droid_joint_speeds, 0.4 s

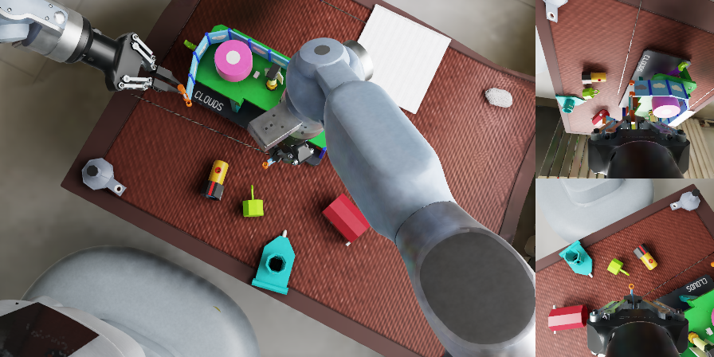R joints 41 65 -99 84 21 17 -58, 436 -94 134, -22 11 -97, 46 89 0, 3. L joints -33 -29 88 -102 119 -12 -30, 458 95 197, 17 -69 -71, 97 24 0, 9. Camera 266 -169 1118, 13 7 -99, 45 -89 0

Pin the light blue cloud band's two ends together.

[-0.09, 0.11, 0.14, -0.13, 0.47, -0.81, 0.08, 1.00, 0.04, -0.22, -0.06, 0.00, -0.13, -0.10, 0.19, 1.00]
